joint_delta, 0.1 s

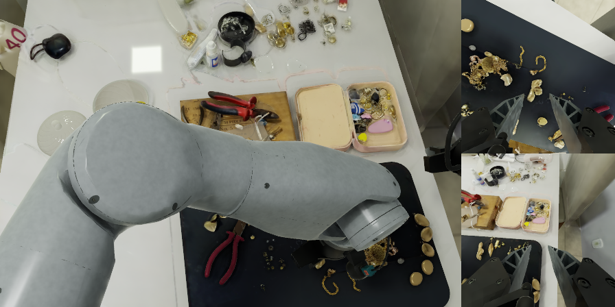R joints -75 6 45 -109 95 24 -9, 406 -394 134, 56 7 -83, 12 -99 -1, 28. L joints -1 -111 34 -75 -28 23 -54, 267 -177 54, 0 0 -100, -44 90 0, 43. Camera 99 -6 830, 43 -4 -90, -8 -100 0

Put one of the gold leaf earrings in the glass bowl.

R500500500500500500500499 L531489519529509491511501
